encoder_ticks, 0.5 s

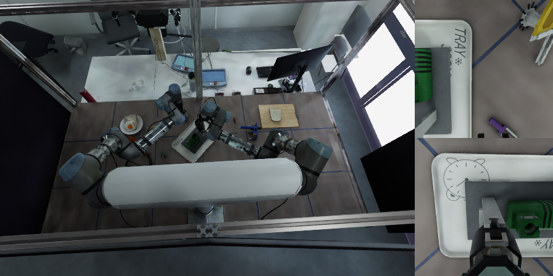R joints 43 -34 77 -77 116 197, 613 2 217, 17 25 -95, -74 67 4, 60. L joints -55 -149 -68 -84 -126 -184, 693 156 234, 0 1 -100, 67 74 0, 21. Camera -192 -6 1651, 42 -3 -91, -7 -100 0
2539,1658,2924,1167,3373,4293,60,1421,348,1273,1091,619,-42,21

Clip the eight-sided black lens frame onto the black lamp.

2535,1654,2921,1172,3372,4295,20,1421,348,1273,1091,619,-42,20
